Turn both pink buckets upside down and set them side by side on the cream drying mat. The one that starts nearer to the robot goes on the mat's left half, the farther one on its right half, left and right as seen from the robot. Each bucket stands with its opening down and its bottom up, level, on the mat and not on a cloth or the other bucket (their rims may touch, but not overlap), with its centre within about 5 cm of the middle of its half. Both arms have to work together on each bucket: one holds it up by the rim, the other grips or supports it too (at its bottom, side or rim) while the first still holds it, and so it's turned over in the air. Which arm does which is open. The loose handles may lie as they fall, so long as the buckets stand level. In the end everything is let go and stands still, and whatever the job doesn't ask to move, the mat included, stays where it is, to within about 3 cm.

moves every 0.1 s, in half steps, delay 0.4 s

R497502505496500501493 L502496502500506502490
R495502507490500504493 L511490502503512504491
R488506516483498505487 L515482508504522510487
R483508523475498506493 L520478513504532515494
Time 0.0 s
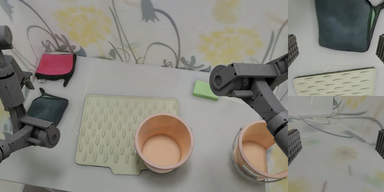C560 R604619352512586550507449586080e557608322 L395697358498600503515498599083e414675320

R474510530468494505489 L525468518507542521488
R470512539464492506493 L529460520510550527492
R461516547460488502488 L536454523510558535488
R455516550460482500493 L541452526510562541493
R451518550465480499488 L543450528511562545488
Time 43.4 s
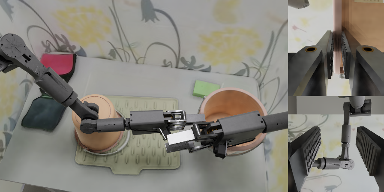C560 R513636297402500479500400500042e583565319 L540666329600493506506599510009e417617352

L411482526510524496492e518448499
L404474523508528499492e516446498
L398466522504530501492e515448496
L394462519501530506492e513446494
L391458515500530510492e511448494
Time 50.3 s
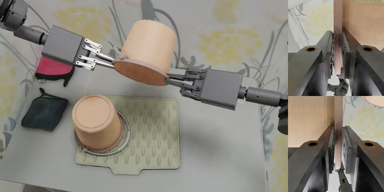C560 R518655359412523541472546416009e581565318 L477656372595524482527454584009e432586348

R507446521573500476492e496502501 L508448523573500476492
R504456512560500480492e498502500 L504458514560500482492
R501462508546500485492 L501466506546500487492
R500476502531500491492 L501478504531500489492
R500484500519500495492 L500488502519500493492
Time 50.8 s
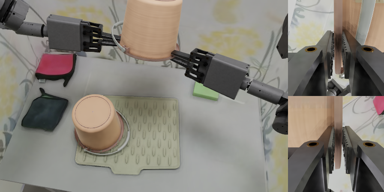C560 R521642369416507554491596474009e577565319 L481642383600508495509404526009e432586348

R500494500508500497492 L500494500508500499522
L500500500502500500522
L500502500502500500520
L500500500500500500506
hold
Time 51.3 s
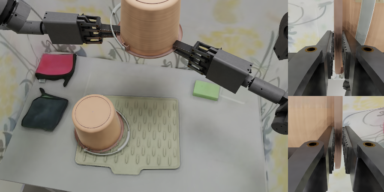C560 R521636370416500555499600500009e576566319 L481637384600501495501400500010e433587347

hold
hold
R506500497 L498500500
R509500494 L496500499
R520500487 L492500499
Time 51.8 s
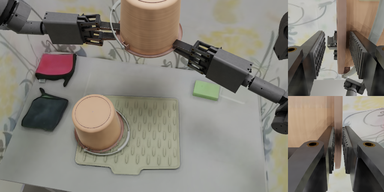C560 R521636370416499555499600500009e576565319 L481637384600501496501400500029e433587347

R527500482 L488500502
R531502481 L488500502
R531502481 L488500502
R524502486 L490500502
R517500491 L492500501
R508500497
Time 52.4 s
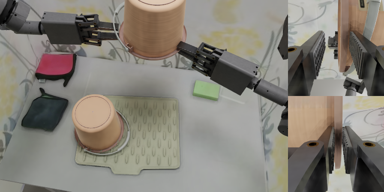C560 R526635367416498554499600501009e578565319 L479637383600501495501400500029e432587348

hold
hold
hold
hold
hold
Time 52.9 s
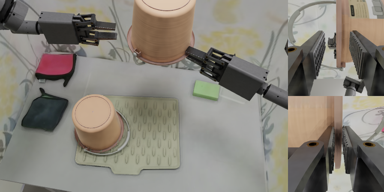C560 R530636364416500554499600500009e581566319 L478637384600501495501400500029e431587348

hold
hold
hold
hold
hold
